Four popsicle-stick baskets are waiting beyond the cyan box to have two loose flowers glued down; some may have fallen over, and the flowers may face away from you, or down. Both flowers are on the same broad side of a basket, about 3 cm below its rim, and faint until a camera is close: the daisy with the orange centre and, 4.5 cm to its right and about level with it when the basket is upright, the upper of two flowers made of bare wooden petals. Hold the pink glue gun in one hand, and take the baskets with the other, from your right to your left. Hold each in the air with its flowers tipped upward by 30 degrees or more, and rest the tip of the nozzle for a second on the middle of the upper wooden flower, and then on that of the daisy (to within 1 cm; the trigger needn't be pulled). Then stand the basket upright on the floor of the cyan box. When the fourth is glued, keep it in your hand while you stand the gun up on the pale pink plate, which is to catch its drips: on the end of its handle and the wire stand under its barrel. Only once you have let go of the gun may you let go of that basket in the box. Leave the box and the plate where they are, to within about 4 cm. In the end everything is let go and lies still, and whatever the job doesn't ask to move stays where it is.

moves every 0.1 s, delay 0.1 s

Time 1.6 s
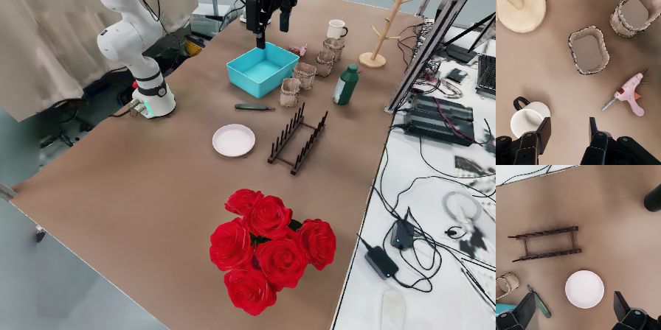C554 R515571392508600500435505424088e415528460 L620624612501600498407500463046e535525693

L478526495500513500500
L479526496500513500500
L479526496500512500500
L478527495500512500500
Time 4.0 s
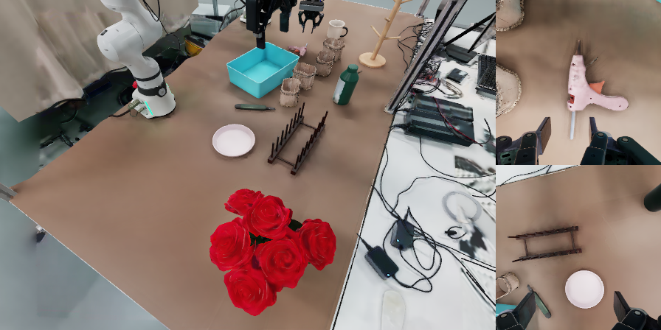C554 R515571392508600500435505424088e415528460 L587664604499600499404500530046e537527685

hold
L497509494
L494518487
L491527481
L492528479500501500500
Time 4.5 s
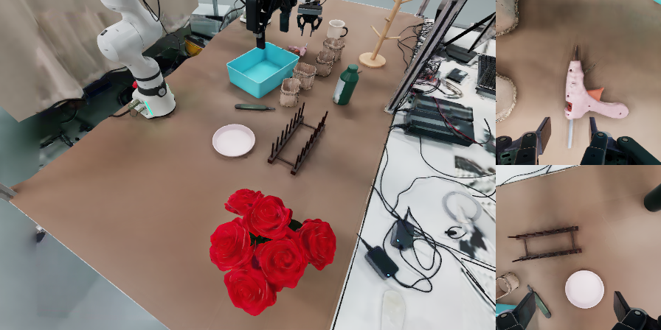C554 R515571392508600500435505424088e415528460 L584669601499600499405500530046e540529682

L493525482
L495523486
L497521490
L499517493
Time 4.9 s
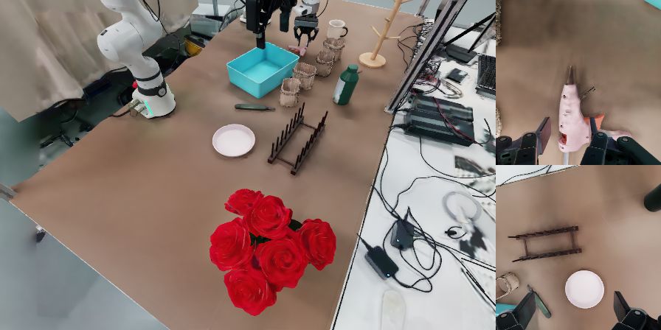C554 R515571392508600500435505424088e415528460 L581680595499600499405499531046e546534674

L499514495
L500511498
L501511499
L502509499
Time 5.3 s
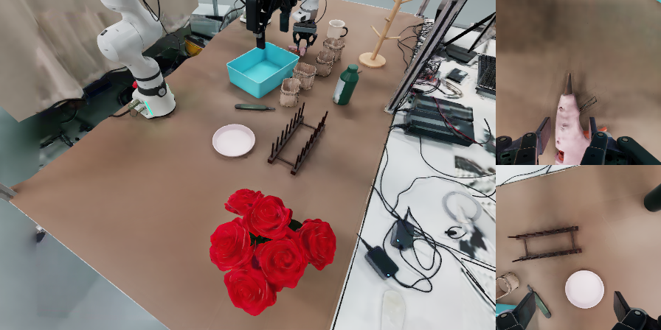C554 R515571392508600500435505424088e415528460 L580685593499600499405499531046e549536669

L501508499
L501506499
L501507499
L501507499
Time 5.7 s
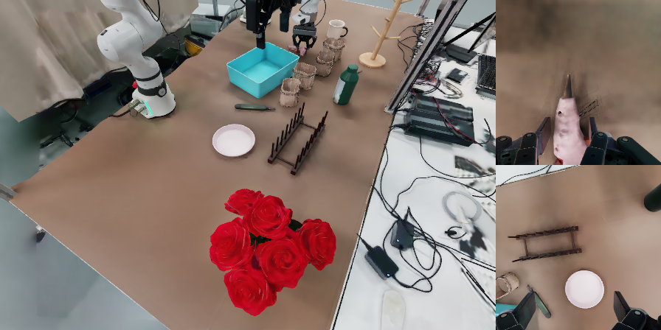C554 R515571392508600500435505424088e415528460 L581689593499600499405499531046e550538668

L501506499
L501502499
L501500500
hold
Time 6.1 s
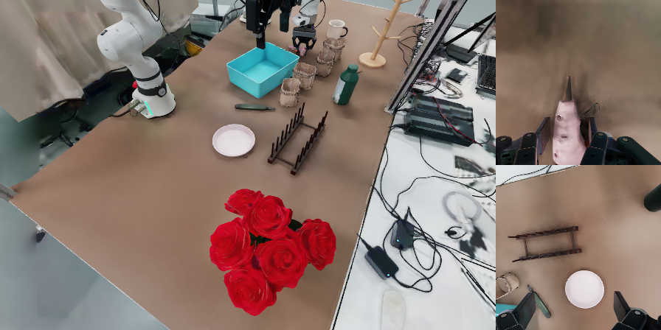C554 R515571392508600500435505424088e415528460 L581690593499600499405500531046e551539666

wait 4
L500500500501500499460
L500500500501501499460
L500500500500501500460
L501500500500500500467
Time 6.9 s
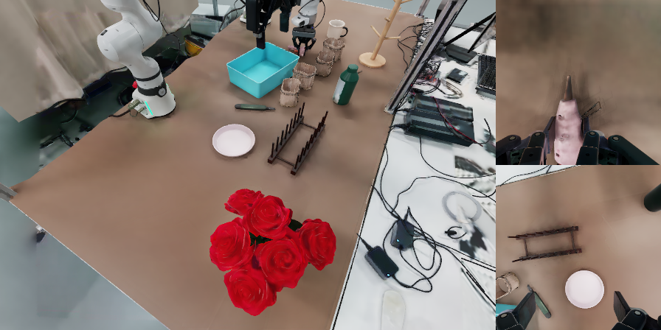C554 R515571392508600500435505424088e415528460 L581690593500600500405500531031e551539666

L501500500500500500470
L498500499500500500470
R501502505 L499498499500497500470
R502504509499499501500 L501496500500493500490
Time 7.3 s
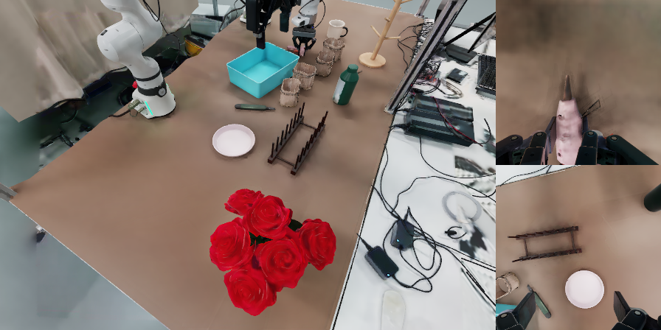C554 R515571392508600500435505424088e415528460 L581690593500600500405500530030e551539666

R504509519498497501500 L501496500500488500490
R504512525498497502500 L501498500500483500490
R504514530498497502500 L500500500500482500490
R504514529497497503500 L500500500500483500490
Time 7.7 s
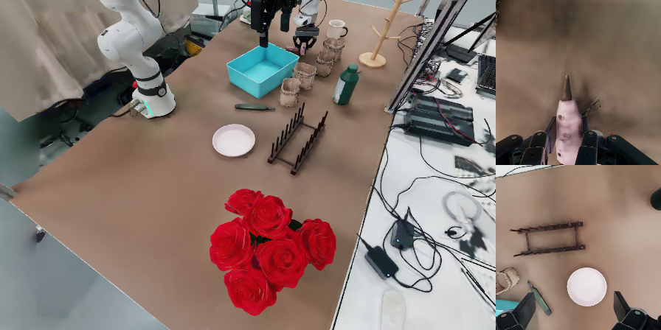C554 R517575401506600498439502421088e413527463 L581689593500600500401500510030e550539666

R504514529497497503500 L501500499500484500490
R504514529497496503500 L501499499500484499490
R504513528497496503500 L500499499500483499490
R504513529497497504500 L500500499500483500490
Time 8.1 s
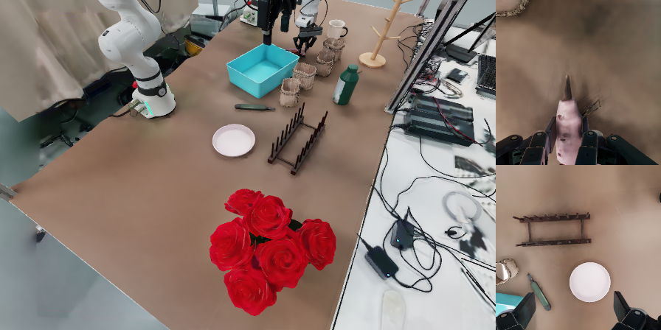C554 R519580413501600495443496418088e411526467 L581689593500600500401500485030e548539666

R504512530497497504500 L501500499500483500490
R504512529497496505500 L502500500500483500490
R502512528498496505500 L500500499500483500490
R503512529498497505500 L500500499500483500490
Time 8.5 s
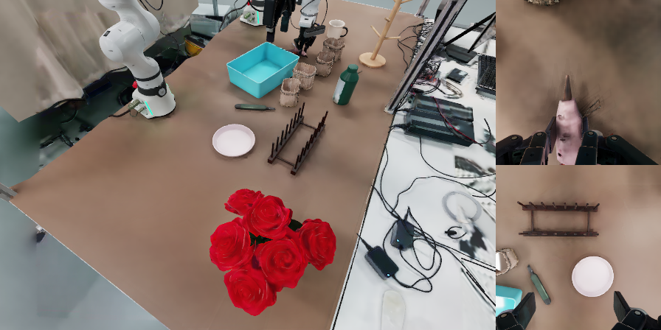C554 R521586426495599491449490415088e411526470 L581689592500600499409500460030e547539665

R504513529498497505500 L501500499501484500490
R504513529497496505500 L501500499500484500490
R504512529497496505500 L501500499500483500490
R503512529498496505500 L501501499500483499490
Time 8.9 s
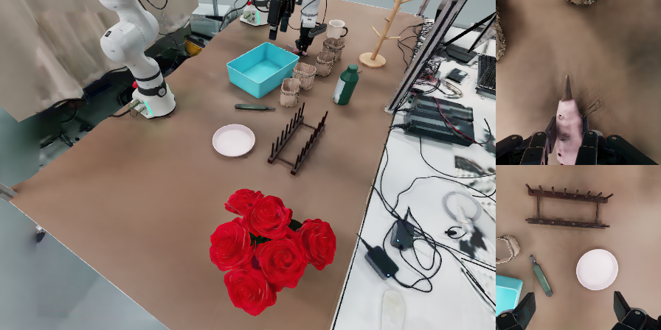C554 R523591439489599488455484412088e414526472 L582689592500600500422500438030e546539664

R503512529499496505500 L501500499500483499490
R505512528498497505500 L500500499500483500490
R505511528498497504500 L501500499500483500490
R505511530498496504500 L501500499500483500490
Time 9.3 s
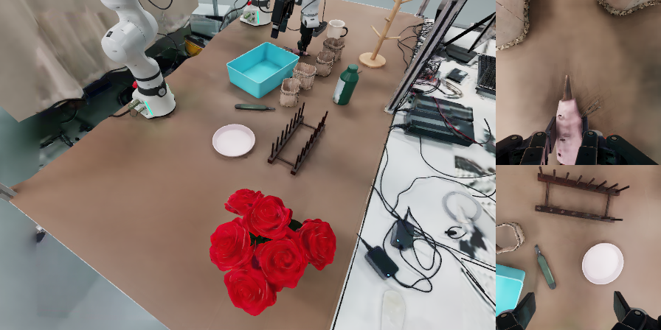C554 R525597452483597485462479410088e418527473 L582689592501600500441500419030e544539663

R504512528499496504500 L500501498500484500490
R505512528499497504500 L501501499500484500490
R506513528499497503500 L502501499501483500490
R506512529499496503500 L501500499501483500490
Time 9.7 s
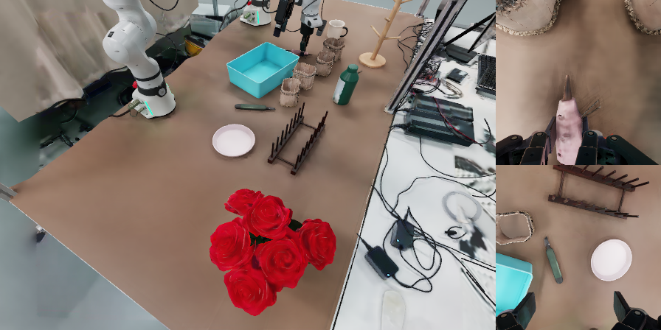C554 R527602465478596483468476408088e423529475 L582689592501600500463500407030e543539662

R505512529500496502500 L500500499500483500490
R506512528500497502500 L501500499500483500490
R506513527500497501500 L501500499500483500490
R507514528500496501500 L501500499500484499490
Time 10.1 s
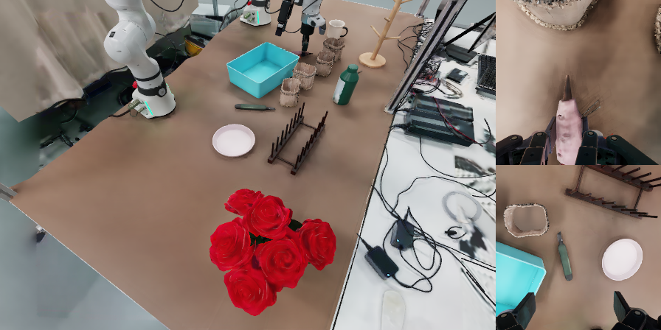C554 R529608478476595481474475407088e427531476 L582689592500600500489500401030e542539662

R507514527501497500500 L501501499500484499490
R507512523501498499500 L501501499500486500490
R505508516501498499500 L501501499500491500490
R503506514 L501501499500494500490
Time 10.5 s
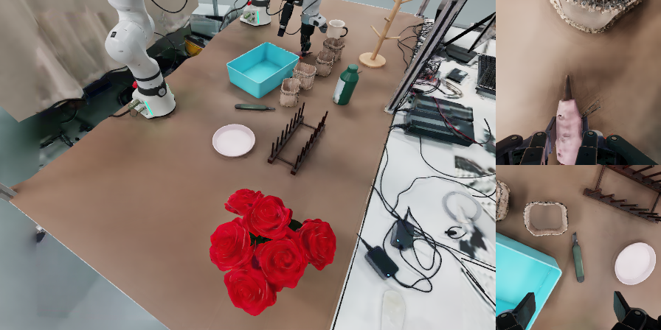C554 R532613488477596481479477405088e431533478 L582689592501600500510500401030e541539661

R503506512500499500500 L500501499500495500490
R504507512500498499500 L500502499500497500490
R504505509 L501501499500498500490
R502503506 L501501499500498500490
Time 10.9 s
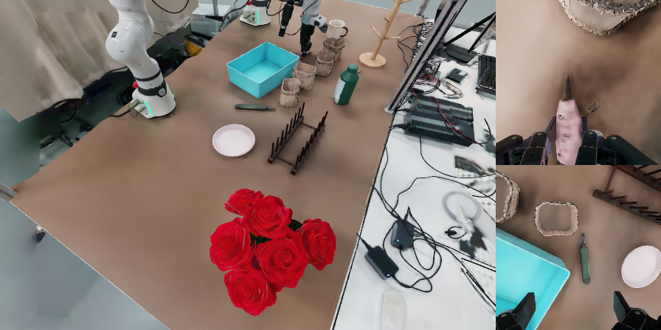C554 R533616494479596481481477405088e433534479 L582690592500600501516500401030e541539660

R502503505500499500500 L501501499500498500490
R503504505 L501501499500498499490
R503504506 L501501499500498499490
R502503506 L500501500500498500490
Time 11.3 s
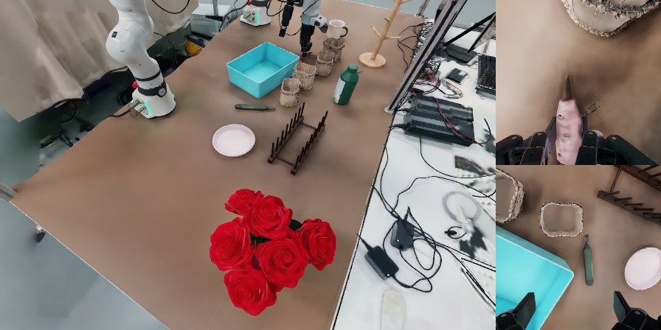C554 R534617496479596481482477404088e433534479 L582690591501600500519500402030e541540660

R501501503
hold
hold
hold
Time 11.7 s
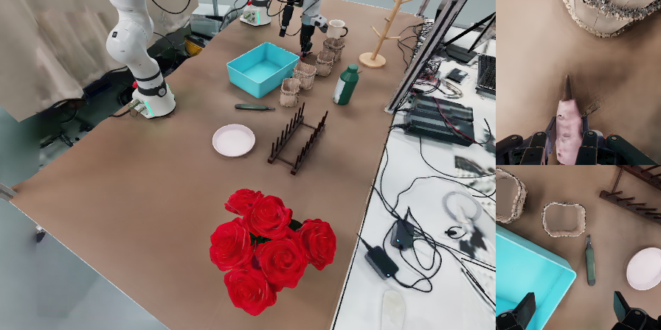C554 R534618497479596481482477404088e434535480 L582690592501600501520500402030e541540660

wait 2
R504507513501498498464 L500500500500499500516
R508514526502496497464 L500500500500499500516
R508518530502496497466 L500501500500500500516
R508517527502497497476 L500501500500500500509
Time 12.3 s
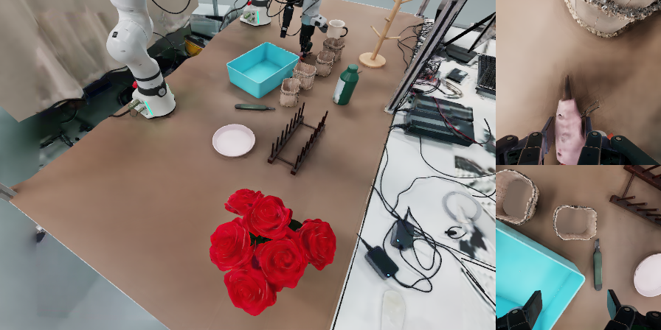C554 R536621504482597482485480403071e435536481 L582690591501600500521500402041e541540660

R509515526502497497486
R507515527502497497500
R508517528502497496500 L500497500
R510516527502497495500 L500495500
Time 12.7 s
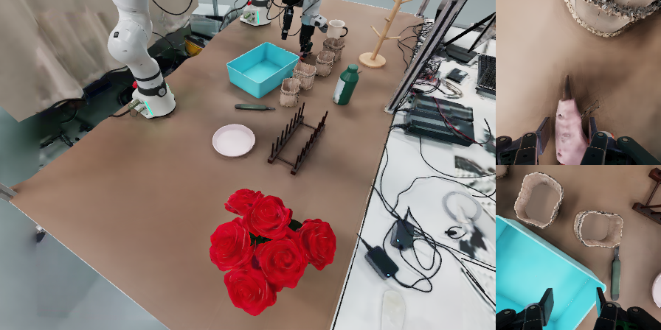C554 R540628516488598485489483402051e438538483 L582690591501600501521500402046e541540660

R509518529502497495500 L500493500
R506513521501498497500 L500494501
R507513519502497496500 L501489501
R509514523502497495500 L502484502
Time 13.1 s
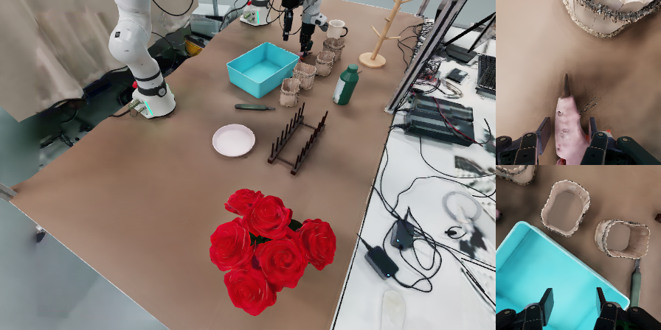C554 R543634526494599487492486401052e441540485 L582688591500600500521500402046e540539661

R509519531503496494500 L502479502
R506515522501498497500 L501486502
R508512518502498496500 L505484502501503499500
R510513523502497495500 L510479501501505499500
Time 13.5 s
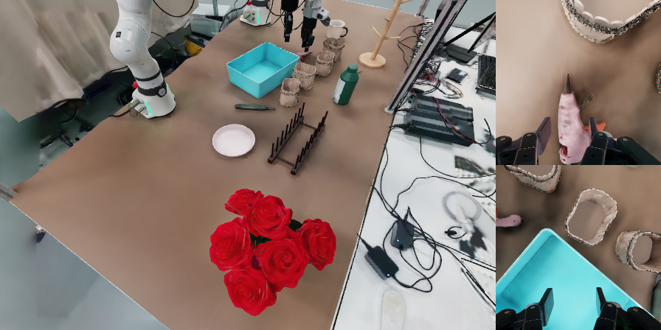C554 R546640536501599490496490401052e443542488 L583681591500600500520500402046e539536666

R509517529502497494500 L513473501500504500500
R508519528501497495500 L516473502500505500500
R511516526502497495500 L519475501501507500500
R510515525502497495500 L519475500501507500500
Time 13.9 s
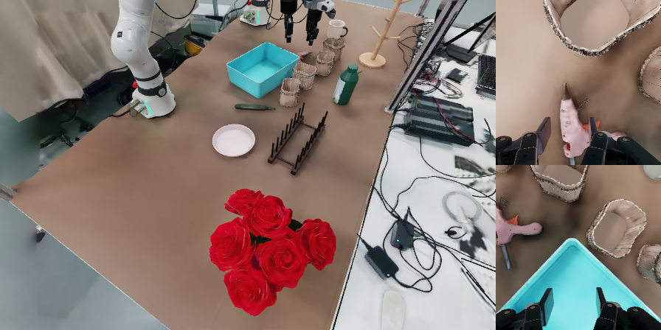C554 R550647548509599493500493400052e446545491 L589671591501600500512500401046e539533671

R509516525502497495500 L519475500501507500500
R509515524502497495500 L518476502500507500500
R509515525502497495500 L520475501500507500500
R510516525501497495500 L520474501501508500500
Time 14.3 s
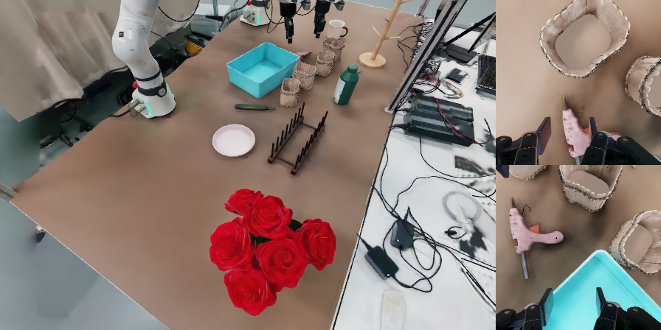C554 R553653558517599497505496400052e449550494 L597660590501600500501500400046e540532674

R510516527501497495500 L519475500501508500500
R511517529501497495500 L519476500501507500500
R510516527502497496500 L517478501500506500500
R509515526501497496500 L513484502501504500500
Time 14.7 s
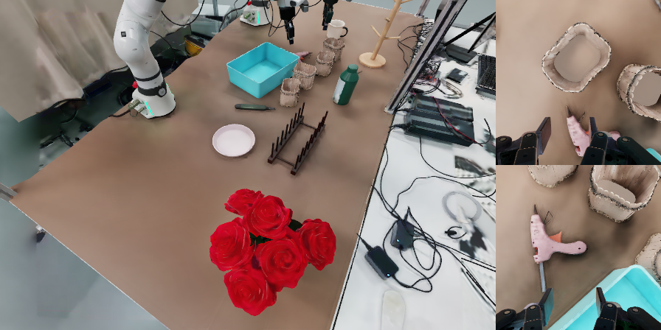C554 R557660570523597500509498400052e453556499 L605650590501600500490500400046e540531676

R509513524501497497500 L508490501501503500500
R507512522501498497500 L506493500
R506508514 L505496501500501499500
R505506509500499498500 L504497502
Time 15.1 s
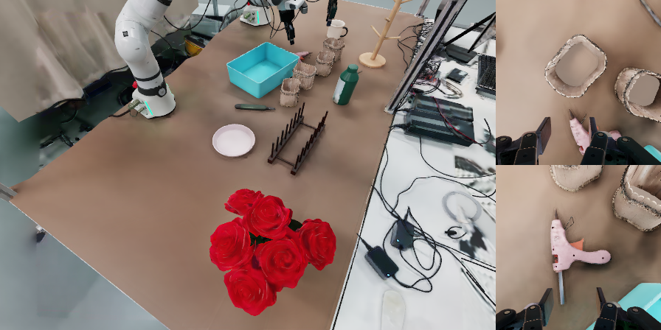C554 R560665580527596503513500401052e456563504 L608645589500600500486500401046e541531676

R504505510 L503497502500501500500
R502504507 L502497501
R503504506500499499500 L501498501
R503503505
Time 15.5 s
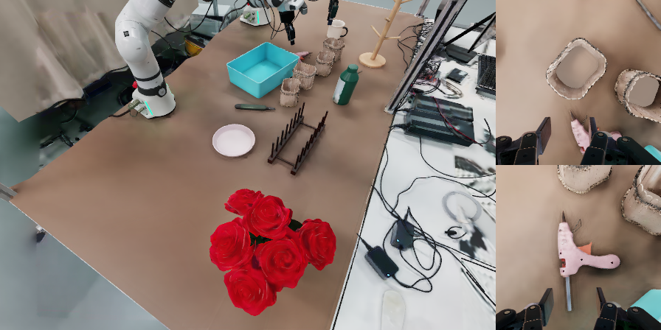C554 R561667583528596504515499401052e457566506 L609644590501600500485500401046e541531677

R503505508
R503505507500499499500
R503503505
R502503506
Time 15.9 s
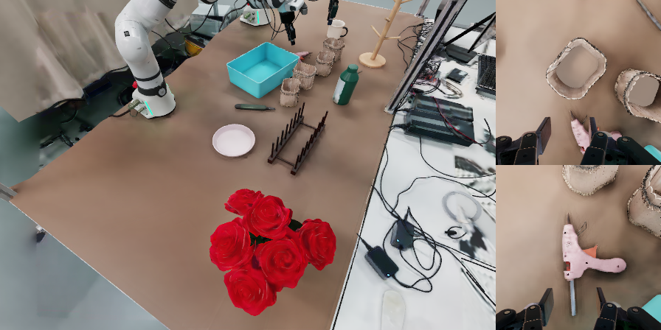C554 R562669586529596504516500401052e458568508 L609644590501600500485500401046e541531677

R502504506501499499500
R501503503
hold
hold
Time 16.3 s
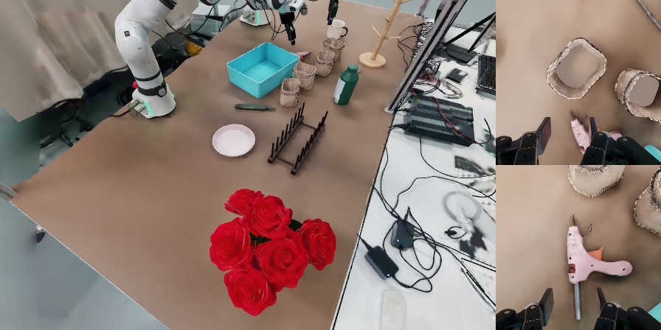C554 R562670588530595506517500401052e458569508 L609644590500600500485500401046e541531677

hold
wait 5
R507504502501499496500
R514509503502498491500
R522517506504497486500
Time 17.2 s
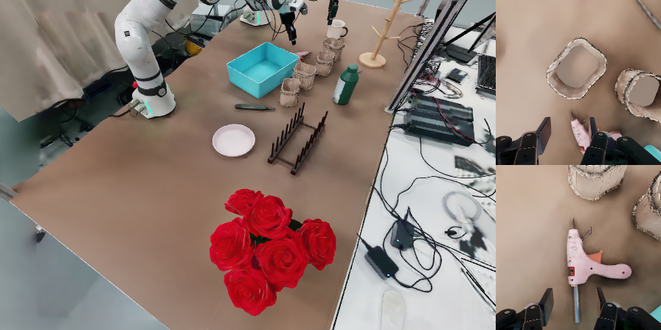C554 R564670588534594506518500402052e458570509 L609644590500600500485500401046e541531677

R526520507505496483500
R529519507505496482500
R528518506505497482500
R527517507504497484500
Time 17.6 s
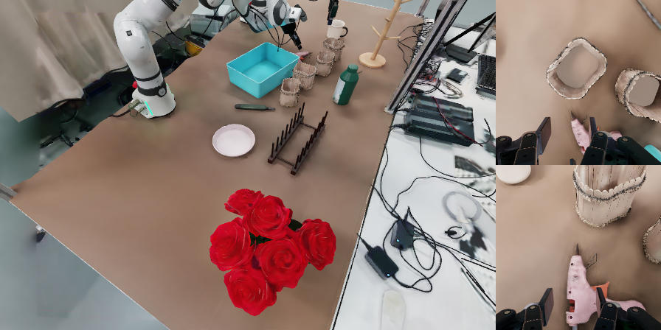C554 R575678590554583515524502403052e460577512 L609644590500600500485500401046e541531677

R522516507503498487500
R515510504502499491500
R509508503501500495500
R506509502
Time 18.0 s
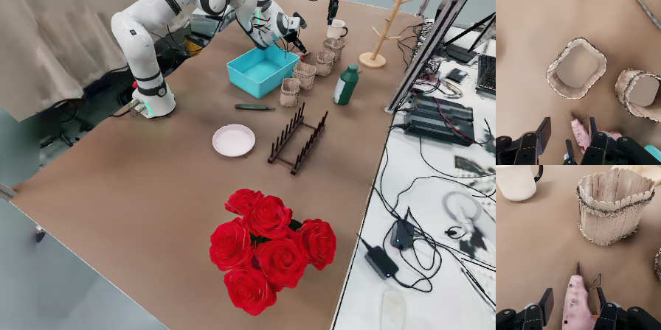C554 R582684592566572520528501404052e460587518 L609644590500600500485500401046e541531677

R506512502
R505511502
R504508501
R503506501
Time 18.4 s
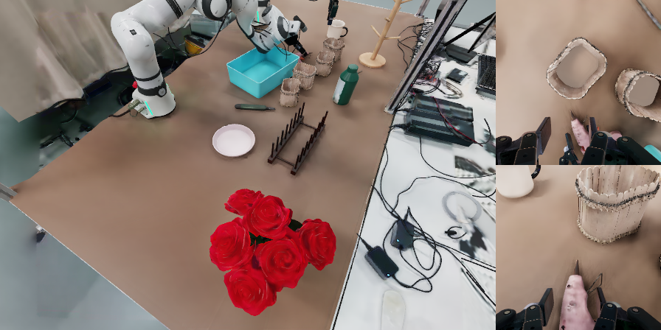C554 R583688592567572520527501404052e461592518 L609644590500600500485500401046e541531677

R503507501
R503507502
R502505501
R500503500
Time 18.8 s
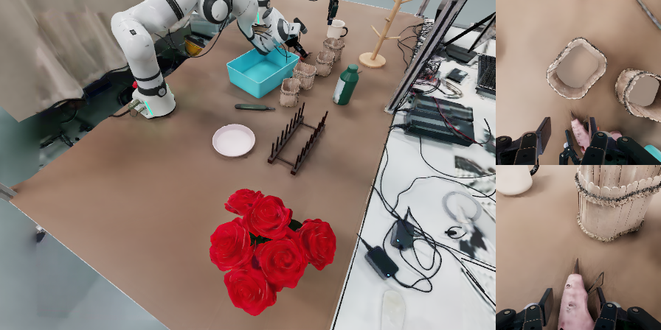C554 R584691592567572520527501404052e461595518 L609644590500600500485500401046e541531677

hold
hold
hold
hold
R500500501500500500460
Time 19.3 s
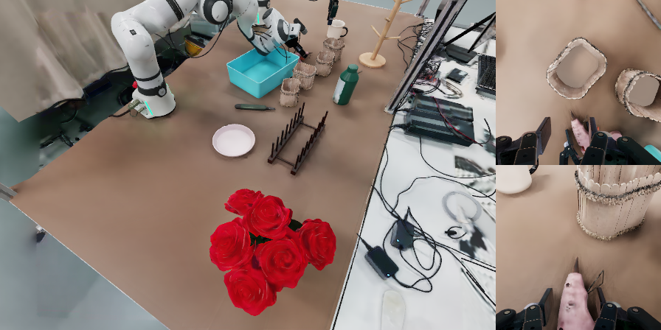C554 R584691592567572520527501404052e461596518 L609644590500600500485500401046e541531677

R500500501500500500460
R500500500500500500460
R500500500500500500461
R500500500500500500465
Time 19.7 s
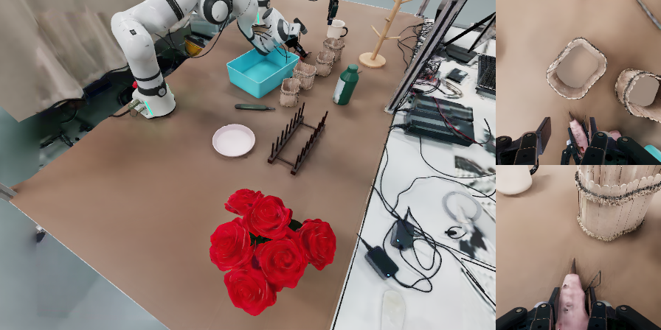C554 R584691593567572520527501404035e461596518 L609644590500600500485500401046e541531677

R499500500500500500466
R500500500500500500466
hold
hold
